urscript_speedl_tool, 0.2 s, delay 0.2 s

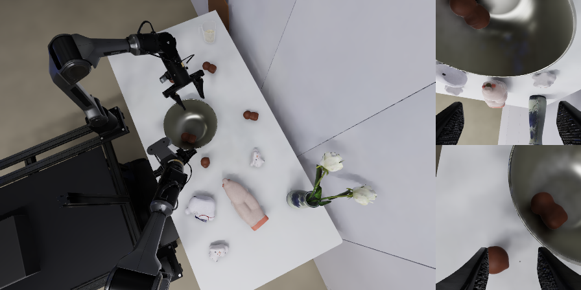R -154 815 156, -15 87 47, 85 -13 51, 39. L -92 764 348, 36 73 -59, 78 11 61, 74. Camera 953, 0 97 23, 100 0 0

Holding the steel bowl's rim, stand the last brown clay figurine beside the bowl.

speedl(in_tool([0.001, 0.030, 0.024, 0.21, 0.04, -0.61]), a=5) # right
rq_move(157) # right
speedl(in_tool([0.020, -0.042, 0.113, 0.33, 0.34, 0.56]), a=5) # left
rq_move(65) # left
